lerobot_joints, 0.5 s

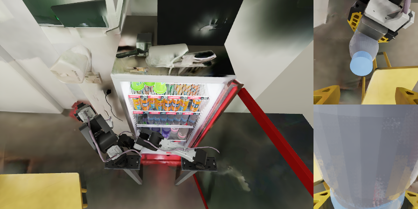R joints 72 175 100 59 -8 -2, 173 385 334, 16 95 -25, 99 -17 0, 54. L joints 43 86 52 -58 0 115, 172 390 527, -2 -1 -100, -95 -31 2, 51. Camera -196 24 1419, 55 1 -84, 2 -100 0
{"right_j1.pos": 72.4, "right_j2.pos": 174.5, "right_j3.pos": 100.3, "right_j4.pos": 59.4, "right_j5.pos": -8.0, "right_j6.pos": -2.4, "right_grip.pos": 57, "left_j1.pos": 42.5, "left_j2.pos": 85.9, "left_j3.pos": 52.3, "left_j4.pos": -57.5, "left_j5.pos": -0.2, "left_j6.pos": 114.7, "left_grip.pos": 54}

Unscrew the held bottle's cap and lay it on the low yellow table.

{"right_j1.pos": 72.3, "right_j2.pos": 174.7, "right_j3.pos": 100.3, "right_j4.pos": 59.6, "right_j5.pos": -8.2, "right_j6.pos": -2.4, "right_grip.pos": 14, "left_j1.pos": 42.6, "left_j2.pos": 88.1, "left_j3.pos": 49.7, "left_j4.pos": -52.5, "left_j5.pos": -0.2, "left_j6.pos": 114.5, "left_grip.pos": 53}
